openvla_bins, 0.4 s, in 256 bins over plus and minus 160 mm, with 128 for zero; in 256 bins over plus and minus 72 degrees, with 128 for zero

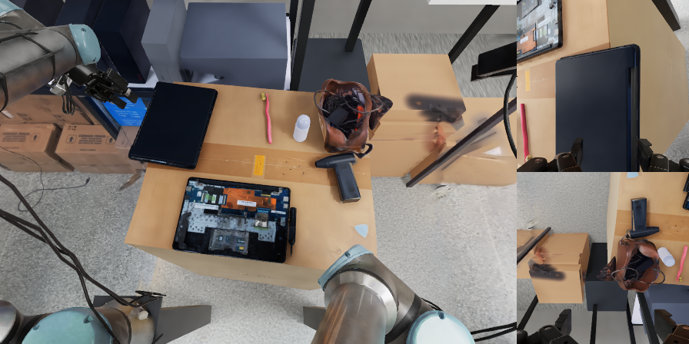R 359 -143 419, 2 -11 99, -100 -1 2, 88. L -371 -201 823, 59 44 67, -78 12 61, 60. Camera 769, 0 -41 -91

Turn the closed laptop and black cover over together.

128 128 128 128 128 128 255 120 138 161 120 172 108 174
